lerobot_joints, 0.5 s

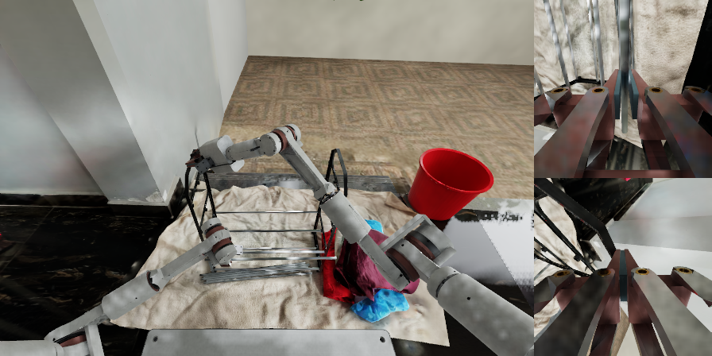R joints 152 -104 -126 -61 42 62 -105, 662 224 561, 44 71 -55, 28 47 84, 0. L joints -103 -89 148 -97 1 96 31, 525 133 251, 25 1 -97, -97 -2 -25, 8. Torso joints 106. Base. Camera 113 1 1051, 71 0 -71, 0 -100 0
{"right_j1.pos": 152.0, "right_j2.pos": -104.4, "right_j3.pos": -126.0, "right_j4.pos": -60.5, "right_j5.pos": 42.4, "right_j6.pos": 62.0, "right_j7.pos": -104.8, "right_grip.pos": 0, "left_j1.pos": -103.3, "left_j2.pos": -89.4, "left_j3.pos": 148.0, "left_j4.pos": -96.7, "left_j5.pos": 0.6, "left_j6.pos": 96.0, "left_j7.pos": 30.9, "left_grip.pos": 10, "t1.pos": 105.8, "forward.pos": 0.0, "left.pos": 0.0, "turn_left.pos": 0.0}

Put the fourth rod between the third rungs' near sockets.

{"right_j1.pos": 152.9, "right_j2.pos": -104.8, "right_j3.pos": -126.2, "right_j4.pos": -59.7, "right_j5.pos": 42.0, "right_j6.pos": 63.6, "right_j7.pos": -104.3, "right_grip.pos": 0, "left_j1.pos": -103.1, "left_j2.pos": -89.0, "left_j3.pos": 149.5, "left_j4.pos": -102.1, "left_j5.pos": 2.1, "left_j6.pos": 99.6, "left_j7.pos": 29.7, "left_grip.pos": 0, "t1.pos": 105.8, "forward.pos": 0.1, "left.pos": 0.1, "turn_left.pos": 0.0}
